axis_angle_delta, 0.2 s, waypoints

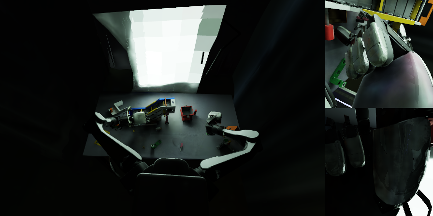R 431 -309 57, 11 14 -98, -86 51 -2, 28, tips 30 98 74, 32 45 78, 27 73 8, 43 70 -3, 56 69 -17. L 395 211 74, 10 -25 -96, 25 -93 26, 23, tips 27 -93 79, 28 -44 81, 22 -72 16, 38 -71 6, 54 -70 -5. Camera -198 31 1221, 54 4 -84, 9 -100 2

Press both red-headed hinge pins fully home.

right position: 0.0 0.0 0.0; rotation: 0.93 0.35 -0.14 0.4; gripper: 3.2; thumb: 0.0 -0.1 0.0; index: 0.0 0.1 -0.1
left position: -2.4 -0.2 4.5; rotation: -0.48 0.69 0.55 6.9; gripper: 3.0; thumb: 0.0 0.1 0.0; index: 0.0 -0.1 0.0; ring: 0.0 0.0 0.0
